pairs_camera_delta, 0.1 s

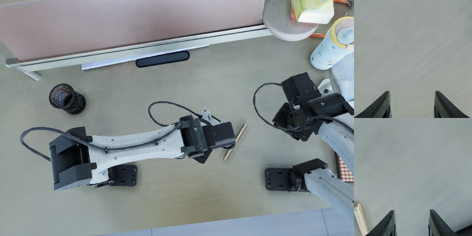R 329 24 763, 9 17 98, 81 57 -17, 32. L 55 88 779, 10 16 98, 84 52 -17, 41. Camera 860, -10 -24 -97

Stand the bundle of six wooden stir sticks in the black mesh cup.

R: position x=+41 y=-6 z=-11 rotation rx=+1.2 ry=+1.9 rz=-3.9 grip=+1 | L: position x=+46 y=-20 z=-3 rotation rx=-1.3 ry=+1.4 rz=-0.1 grip=+1
